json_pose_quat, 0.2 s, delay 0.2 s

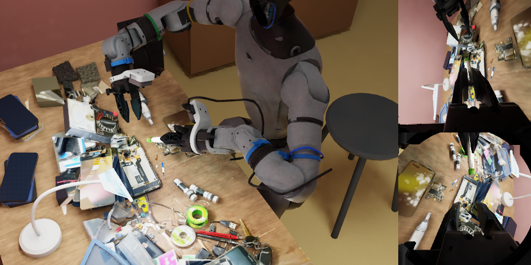R 297 -122 111, 7 73 -68, 85 31 42, 31. L 254 -11 122, 56 -70 -44, -66 -6 -75, 9. Camera 503 693 983, -28 -60 -75, -91 42 1
{"right": {"position": [0.297, -0.122, 0.111], "rotation": [0.166, -0.463, -0.791, -0.363], "gripper": 0.031}, "left": {"position": [0.254, -0.011, 0.122], "rotation": [0.024, -0.503, 0.684, -0.528], "gripper": 0.009}}

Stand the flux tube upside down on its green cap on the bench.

{"right": {"position": [0.302, -0.197, 0.122], "rotation": [0.162, -0.582, -0.686, -0.406], "gripper": 0.032}, "left": {"position": [0.247, 0.006, 0.132], "rotation": [0.013, -0.518, 0.795, -0.315], "gripper": 0.000}}
